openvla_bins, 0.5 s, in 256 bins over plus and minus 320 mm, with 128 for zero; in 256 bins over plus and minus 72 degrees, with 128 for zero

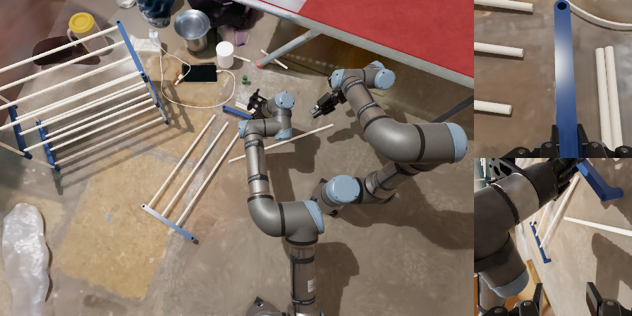R 336 -194 1278, -80 56 22, 42 26 87, 46. L 76 -201 1461, -39 10 92, 40 -88 27, 20. Camera 1383, 0 -29 -96

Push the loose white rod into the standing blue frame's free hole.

128 128 128 128 128 128 135 128 125 119 128 128 128 124
